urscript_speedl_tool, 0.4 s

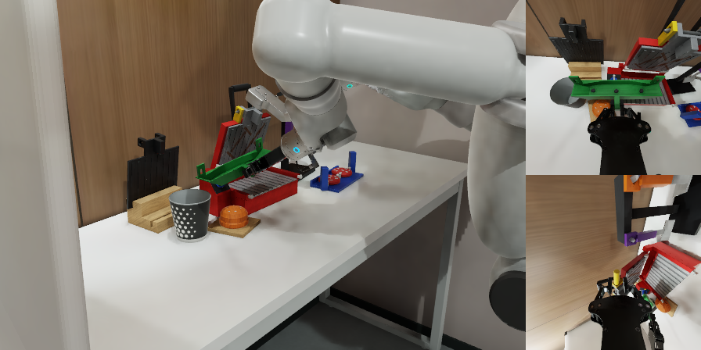R 57 226 1241, -83 39 38, 31 91 -27, 26. L -26 344 1032, -59 56 58, 65 -10 76, 12. Camera 467, 0 32 95, 100 0 0

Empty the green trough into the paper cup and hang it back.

speedl(in_tool([0.000, 0.000, 0.000, 0.00, 0.00, 0.00]), a=5) # right
rq_move(160) # right
speedl(in_tool([0.002, 0.000, 0.000, 0.00, 0.00, 0.00]), a=5) # left
rq_move(255) # left
